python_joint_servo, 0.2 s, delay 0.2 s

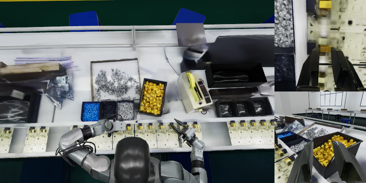R joints 11 -44 -3 5 56 -33 62, 222 -204 208, 68 73 9, 73 -68 -1, 28. L joints -75 75 -84 -31 -43 44 -28, 198 112 88, 0 -34 -94, -100 -4 1, 16. Camera 78 3 1079, 34 -1 -94, 1 -100 1
right.servo_j([0.191, -0.769, -0.051, 0.086, 0.970, -0.571, 1.088])
right.gripper.move(0.028)
left.servo_j([-1.301, 1.311, -1.473, -0.543, -0.758, 0.767, -0.497])
left.gripper.move(0.016)

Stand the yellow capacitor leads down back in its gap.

right.servo_j([0.182, -0.756, -0.013, 0.047, 0.949, -0.563, 1.082])
left.servo_j([-1.305, 1.423, -1.429, -0.570, -0.791, 0.660, -0.558])
left.gripper.move(0.000)
